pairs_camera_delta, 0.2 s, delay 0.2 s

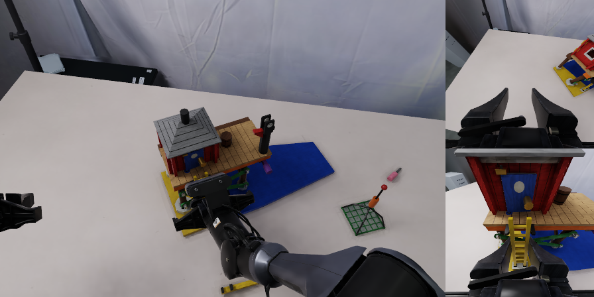R -39 97 730, -33 -33 89, 93 -30 23, 29. L -361 89 587, 0 -13 99, 100 0 0, 45. Camera 734, 0 -61 -79

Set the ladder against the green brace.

R: position x=-3 y=-3 z=+5 rotation rx=-4.5 ry=+1.4 rz=-1.2 grip=-29 | L: position x=+0 y=+0 z=+0 grip=+1
